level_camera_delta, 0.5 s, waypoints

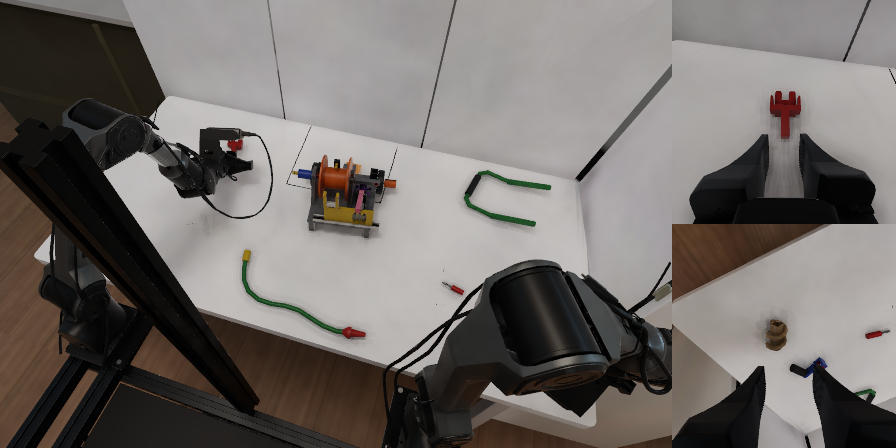R 376 695 221, -1 94 33, -77 -22 60, 43. L -279 761 749, 7 50 86, 100 0 -8, 27. Camera 799, 0 82 57, 100 0 0

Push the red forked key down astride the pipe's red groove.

R500529493501508504501 L500500500500500500499
